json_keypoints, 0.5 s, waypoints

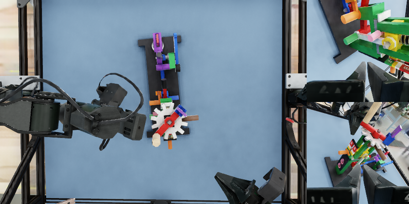R -181 -138 249, 55 73 -40, 80 -34 49, 3. L -64 65 157, -18 -64 -75, -14 -74 66, 3. Camera 4 2 697, -2 3 -100, 0 -100 -3
{"right": {"points": [-247.0, -225.4, 297.4, -189.9, -134.2, 243.3, -171.5, -141.9, 254.6]}, "left": {"points": [-42.7, 141.7, 246.8, -65.4, 56.7, 164.4, -62.2, 73.4, 149.4]}}

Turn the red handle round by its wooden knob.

{"right": {"points": [-247.0, -225.4, 297.5, -189.8, -134.2, 243.3, -171.5, -141.9, 254.4]}, "left": {"points": [-55.4, 131.6, 292.0, -78.5, 43.1, 213.5, -65.1, 54.1, 200.2]}}
